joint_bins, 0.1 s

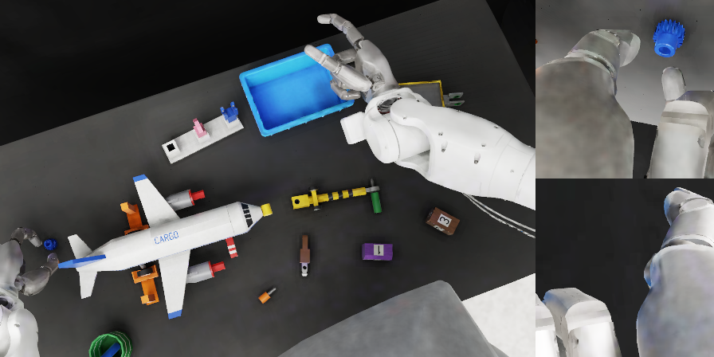R joints 63 -42 5 76 -3 -32 21, 606 -152 196, 63 78 7, -66 49 57, 94, tips -57 -47 197, -57 -158 195, -19 -80 96, 0 -82 92, 20 -88 81. L joints 19 -58 62 75 -109 9 -5, 458 429 43, 14 -28 -95, 86 51 -3, 28, tips -43 82 196, -41 116 196, -17 78 100, 1 80 93, 21 83 84. Camera 256 60 998, 19 -7 -98, -35 -94 0

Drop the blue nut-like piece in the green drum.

128 128 128 128 128 128 128 255 128 128 128 128 128 128 128 128 128 128 128 128 128 128 128 131 128 124 125 130 124 129 81 128 128 128 128 128 128 128 128 128 128 128 128 128 128 128
